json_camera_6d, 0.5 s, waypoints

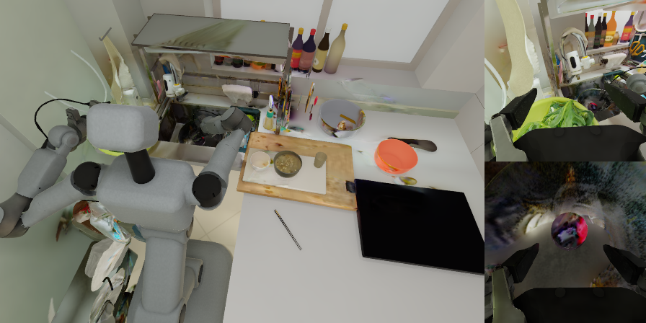R -276 -156 1647, -29 17 94, 81 -49 34, 100. L -586 -269 1179, 39 -57 72, 91 34 -22, 100. Camera 1336, 0 -57 -82
{"right": {"position": [-0.276, -0.156, 1.647], "rotation": [-0.516, -0.857, -0.002, 0.806, -0.486, 0.338], "gripper": 0.100}, "left": {"position": [-0.586, -0.269, 1.179], "rotation": [0.120, -0.746, -0.655, 0.912, 0.343, -0.224], "gripper": 0.100}}

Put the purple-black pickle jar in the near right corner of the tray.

{"right": {"position": [-0.297, -0.152, 1.697], "rotation": [-0.512, -0.859, -0.006, 0.806, -0.484, 0.340], "gripper": 0.100}, "left": {"position": [-0.586, -0.269, 1.179], "rotation": [0.120, -0.746, -0.655, 0.912, 0.343, -0.224], "gripper": 0.100}}
